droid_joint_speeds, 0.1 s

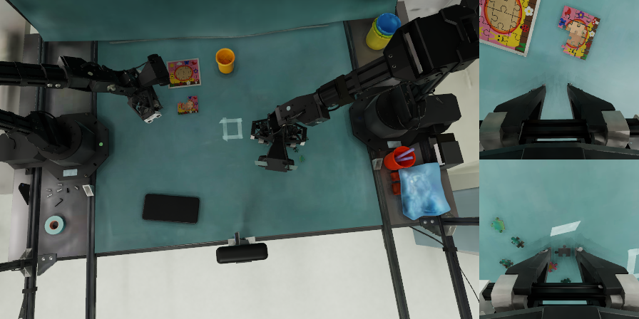R joints 6 13 32 1 45 -71, -37 -132 13, 0 0 -100, 23 97 0, 33. L joints 24 -9 57 -3 23 6, 111 216 39, 11 -29 -95, -94 -35 0, 30. Camera -271 -8 861, 21 -1 -98, -10 -100 -1

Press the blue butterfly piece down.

[0.00, 0.00, 0.00, 0.00, 0.00, 0.00, 0.43, 0.00, 0.00, 0.00, 0.00, 0.00, 0.00, 0.53]
